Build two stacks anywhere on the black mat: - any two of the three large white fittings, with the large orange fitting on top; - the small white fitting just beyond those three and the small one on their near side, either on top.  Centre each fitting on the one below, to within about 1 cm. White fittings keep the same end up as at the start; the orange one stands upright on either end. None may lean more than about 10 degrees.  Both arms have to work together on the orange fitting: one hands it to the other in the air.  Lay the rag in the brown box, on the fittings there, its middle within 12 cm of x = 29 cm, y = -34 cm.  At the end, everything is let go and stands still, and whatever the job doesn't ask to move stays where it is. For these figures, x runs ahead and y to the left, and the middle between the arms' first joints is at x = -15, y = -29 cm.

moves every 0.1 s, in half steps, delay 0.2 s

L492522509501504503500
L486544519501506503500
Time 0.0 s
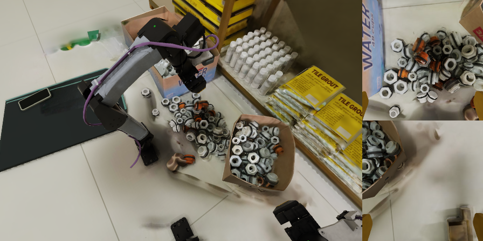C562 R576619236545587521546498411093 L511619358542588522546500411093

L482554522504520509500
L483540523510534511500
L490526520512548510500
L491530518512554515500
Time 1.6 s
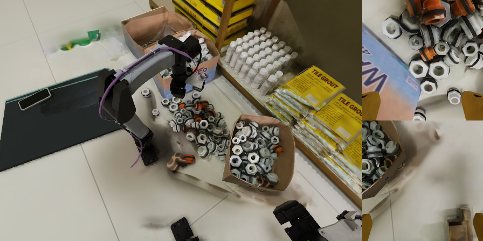C562 R576619236545587521546498411093 L502648370514598512468516407070

L474550526510552530492
L474550526508552529495
L475550525507552530500
L475552525507552530500
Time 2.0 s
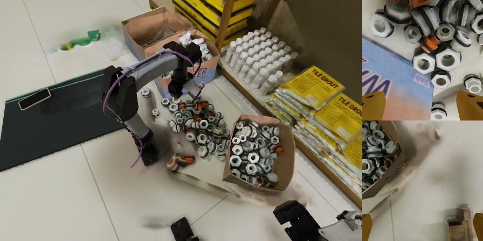C562 R576619236545587521546498411093 L500656374504599515444515418060

L476552523509552531500
L476552523509552531500
L480552520509552531500
L483550520507550530500
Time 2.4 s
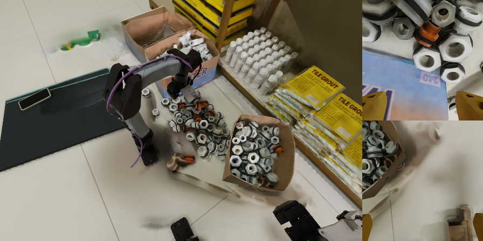C562 R576619236545587521546498411093 L497664377496598520425510435059

L487536513504538524500
L491530511504526517500
L494526506501516510500
L493530500499512509500
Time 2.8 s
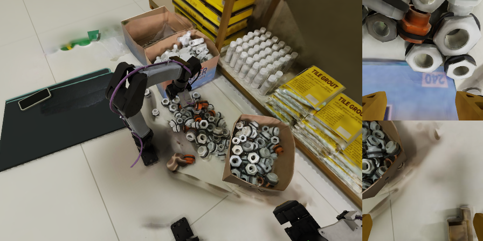C562 R576619236545587521546498411093 L495671380489596525413503451059

L494528498497508508500
L491526499497506508500
L491524499497506508500
L490524496496504507500
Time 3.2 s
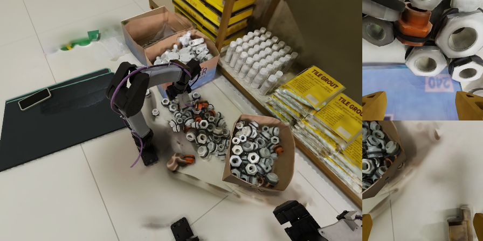C562 R576619236545587521546498411093 L495674381489595528411502455059

L490526496495504508500
L492520495496504507500
L490514494496504507500
L488508493496504507500
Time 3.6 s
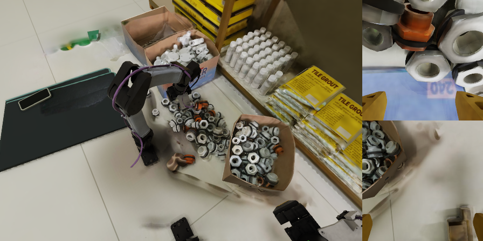C562 R576619236545587521546498411093 L496677382489595528410502456059

L490506494496502507500
L489506491496502507500
L489506491495502508500
L489506491495502508500
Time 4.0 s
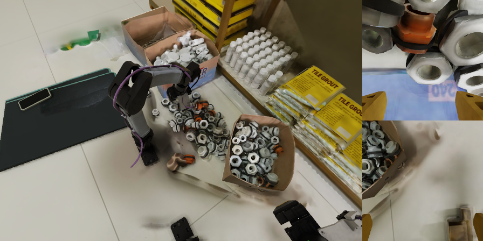C562 R576619236545587521546498411093 L496677382489595529410502457059

L486506491495502508500
L486506491493502507500
L488506490493502507500
L489506491493502507500
L489506491493502507500
L489506491493502507500
L489506491494502506500
L489506491494502506500
L489504491494502506500
L489504491494502506500
L489504491494502506500
L489504491494500506500
L489504491494500506500
L489504491494500506500
L489504491494500506500
L489504491494500506500
L489504491494500506500
L491502492497500505500
L493500493
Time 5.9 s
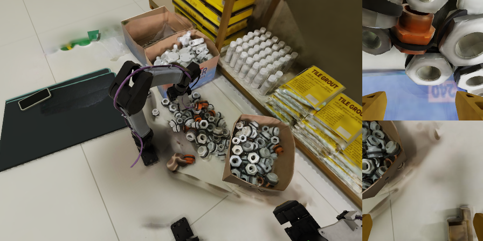C562 R576619236545587521546498411093 L496678382488595528409501458059

L493500493
L493500493
L490512496493496500500
L488524500488492500500
L488524500488492500500
L493524500492492497500
L500520500494494494500
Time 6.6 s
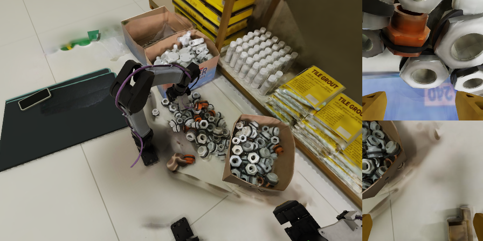C562 R576619236545587521546498411093 L494680382486596525410498456059

L503520499495496492500
L503524499497496493500
L504524500497496493500
L505522503500496493500
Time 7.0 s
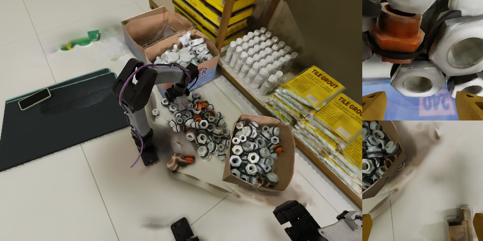C562 R576619236545587521546498411093 L493683382484596523411496455059

L505520503500496493500
L505518503500498493500
L505514503500498493500
L505510503499498494500
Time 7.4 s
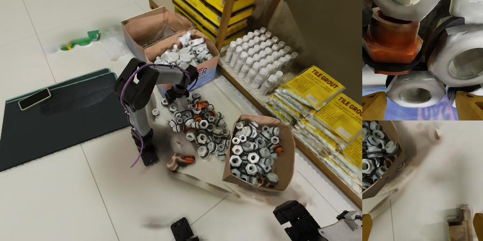C562 R576619236545587521546498411093 L493685382484596522411496454059

L506508502499498494500
L504506500499498494500
L506504502499498494500
L506504502500498493500
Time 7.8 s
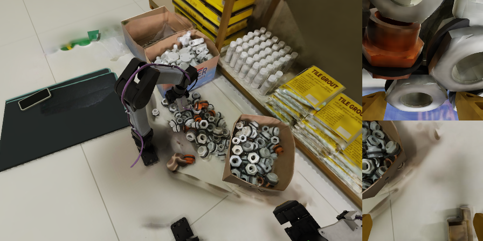C562 R576619236545587521546498411093 L493686382484596522411496454059

L506504502500498493500
L506504502500498493500
L504504500499498494500
L504504500499498494500
L504504500
L503504499
L502504501
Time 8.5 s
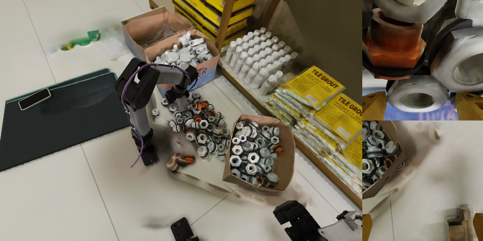C562 R576619236545587521546498411093 L493686383485596522411497454059

L502504501
hold
L503504499
L503504499
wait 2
L501502498499498497495
L501502498499498497495
L500500500499498497490
L502500501501500498490
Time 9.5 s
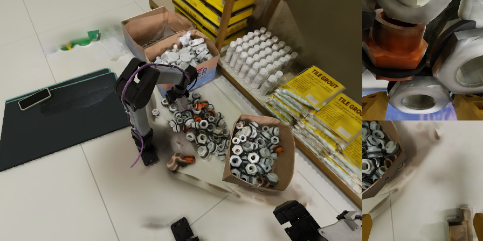C562 R576619236545587521546498411093 L493687383486597522411498454056

L502500501500500500490
L502500501500500500490
L502500501500500500495
L502500501500500500495
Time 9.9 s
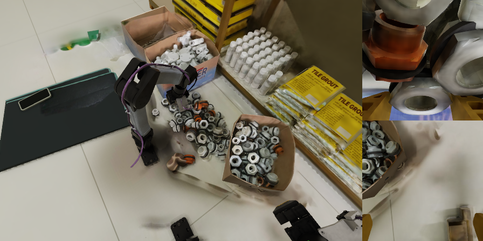C562 R576619236545587521546498411093 L493687383487597521411498454049

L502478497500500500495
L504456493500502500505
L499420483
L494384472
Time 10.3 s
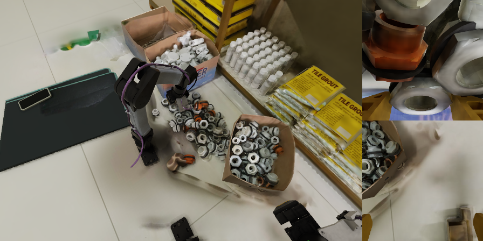C562 R576619236545587521546498411093 L493687382486597521411498454049

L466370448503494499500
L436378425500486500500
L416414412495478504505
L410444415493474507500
